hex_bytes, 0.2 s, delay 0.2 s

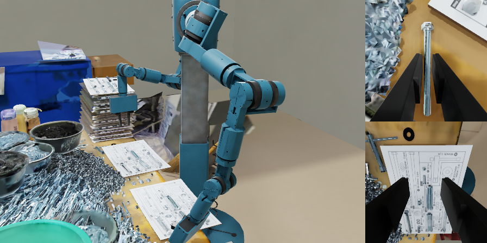R -311 721 1948, 0 100 0, 90 0 43, 36. L -18 857 1101, -37 90 24, 56 0 83, 11. Base. Camera 873, 0 34 94, 100 0 0

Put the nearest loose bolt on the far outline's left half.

80080080080080080085185781273E800800800FFF8018007FD
